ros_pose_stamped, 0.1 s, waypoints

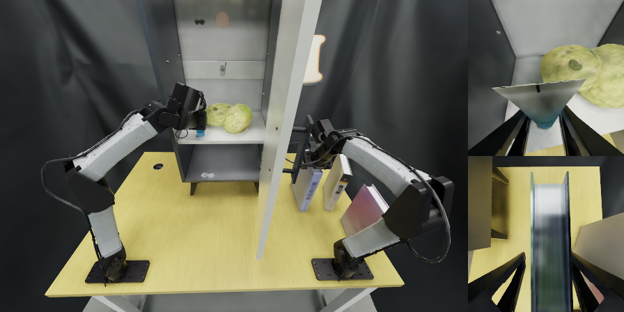R 321 -338 221, 49 0 -87, 0 -100 0, 68. L 390 124 407, 89 -13 -43, -15 -99 -2, 43. Camera -250 -5 723, 79 -1 -61, -1 -100 0
right_pose: {position: {x: 0.3212, y: -0.3377, z: 0.2206}, orientation: {x: 0.968, y: 0.000, z: 0.251, w: 0.002}}
right_gripper: {position: 0.0675}
left_pose: {position: {x: 0.3895, y: 0.1235, z: 0.4066}, orientation: {x: 0.842, y: -0.068, z: 0.534, w: 0.034}}
left_gripper: {position: 0.0426}

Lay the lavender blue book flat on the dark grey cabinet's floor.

right_pose: {position: {x: 0.3214, y: -0.3377, z: 0.2213}, orientation: {x: 0.967, y: -0.002, z: 0.256, w: 0.000}}
right_gripper: {position: 0.0678}
left_pose: {position: {x: 0.3958, y: 0.1174, z: 0.4028}, orientation: {x: 0.836, y: -0.071, z: 0.542, w: 0.046}}
left_gripper: {position: 0.0390}
